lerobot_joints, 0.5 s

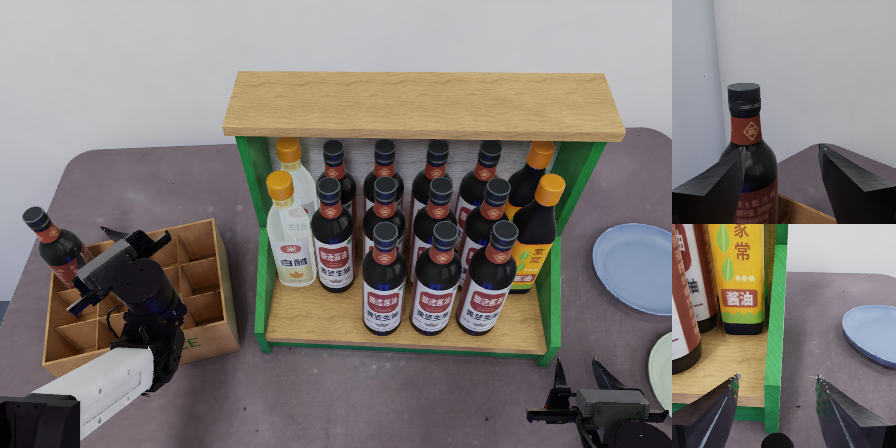R joints 3 31 6 12 4 0, 275 -297 136, 97 -1 -26, -1 -100 0, 46. L joints -3 94 44 54 -51 1, 429 413 231, 66 75 2, 75 -66 2, 46. Camera -21 3 871, 60 5 -80, 2 -100 -5
{"right_j1.pos": 2.9, "right_j2.pos": 31.3, "right_j3.pos": 5.7, "right_j4.pos": 11.7, "right_j5.pos": 3.9, "right_j6.pos": 0.3, "right_grip.pos": 53, "left_j1.pos": -3.3, "left_j2.pos": 94.2, "left_j3.pos": 44.4, "left_j4.pos": 53.8, "left_j5.pos": -51.4, "left_j6.pos": 0.8, "left_grip.pos": 52}

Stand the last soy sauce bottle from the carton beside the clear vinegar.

{"right_j1.pos": 2.9, "right_j2.pos": 31.3, "right_j3.pos": 5.7, "right_j4.pos": 11.7, "right_j5.pos": 3.9, "right_j6.pos": 0.3, "right_grip.pos": 53, "left_j1.pos": -0.8, "left_j2.pos": 100.4, "left_j3.pos": 50.3, "left_j4.pos": 50.8, "left_j5.pos": -59.7, "left_j6.pos": -0.2, "left_grip.pos": 54}
